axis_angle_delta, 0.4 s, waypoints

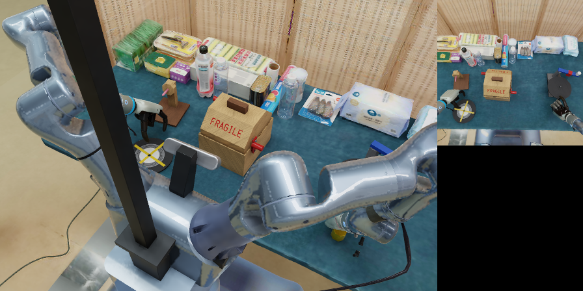R 369 -337 92, 99 -13 1, 1 -1 -100, 17, tips -16 99 111, -35 113 138, -40 79 99, -55 78 85, -68 79 71. L 330 298 52, -25 -43 -87, 97 -7 -24, 77, tips -3 82 136, 12 143 149, 17 79 86, 33 80 75, 51 81 70. Camera -310 -278 963, 58 31 -76, 47 -88 0

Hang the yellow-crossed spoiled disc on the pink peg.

right position: -0.5 0.1 0.0; rotation: -0.32 -0.90 0.31 0.1; gripper: 2.5; middle: 0.0 0.0 0.0
left position: 0.0 0.0 0.0; gripper: 8.4; thumb: 0.0 0.0 0.0; index: 0.0 0.0 0.0
